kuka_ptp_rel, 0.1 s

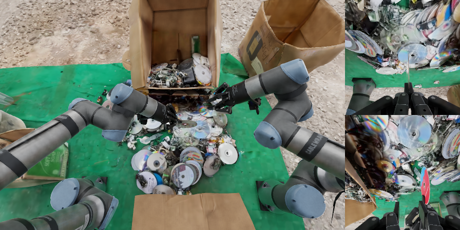R joints -45 -81 -120 -35 117 146, 371 -118 313, 3 67 -75, -100 4 0, 35. L joints -112 -86 -124 -44 51 -117, 316 18 235, -3 -67 -74, 100 -4 -1, 3. Camera 63 31 895, 40 2 -92, 2 -100 -2

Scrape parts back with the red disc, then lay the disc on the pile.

R: PTP_REL {A1 2.07, A2 -0.72, A3 -1.29, A4 2.40, A5 -0.91, A6 1.70}
R: GRIP(35.1)
L: GRIP(0.0)
